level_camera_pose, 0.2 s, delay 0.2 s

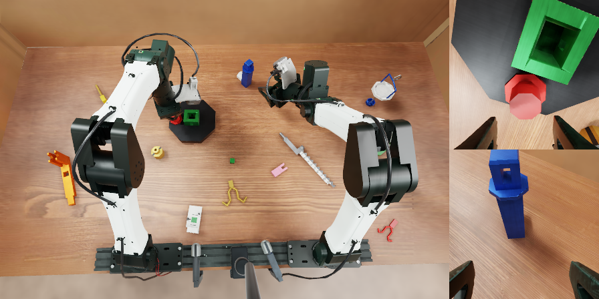R 143 696 462, -56 53 64, 77 4 64, 70. L -171 704 366, 2 100 2, 32 2 -95, 42. Camera 785, -1 95 32, 100 1 0
R536674366444553564577504564070 L457676341502600502532502405042

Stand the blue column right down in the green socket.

R529676371439552560571502570070
